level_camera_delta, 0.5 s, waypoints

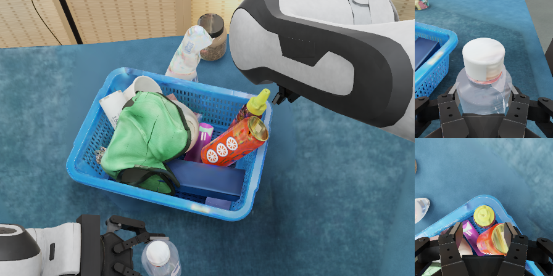R 107 588 408, -13 99 6, 66 13 -74, 53. L -77 666 116, 82 56 10, 12 1 -99, 54. Camera 784, 0 89 46, 100 0 0

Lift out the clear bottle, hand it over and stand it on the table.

R498514500501496498501 L499503500499500501524
